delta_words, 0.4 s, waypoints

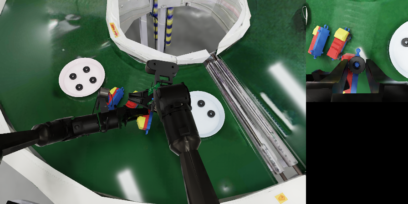R -3 592 281, -15 90 41, 98 19 -7, 27. L -31 621 255, 95 16 27, -19 97 13, 31. Camera 748, -1 90 43, 100 1 0

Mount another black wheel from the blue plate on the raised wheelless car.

R left 2 up 10 near 3 tipaway 1 open 15 L up 3 tipaway 0 close 31
